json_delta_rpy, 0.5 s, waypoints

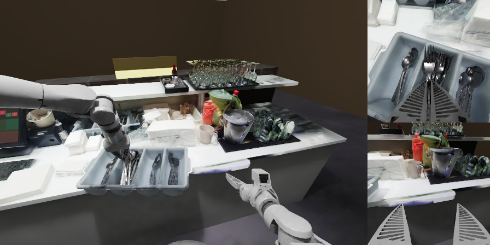R 363 -241 104, 90 0 -43, 0 -100 0, 119. L 441 325 149, 34 11 -93, 33 -94 1, 6. Base. Camera -116 23 662, 87 0 -50, 0 -100 0

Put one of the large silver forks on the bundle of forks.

{"right": {"position": {"x": 0.0, "y": 0.1, "z": -0.1}}, "left": {"position": {"x": 18.2, "y": -194.3, "z": 18.2}, "rotation": {"roll": -14.0, "pitch": 4.5, "yaw": -17.4}, "grip": 0.00}, "base": {"forward": -0.1, "left": 0.0, "turn_left": 0.0}}
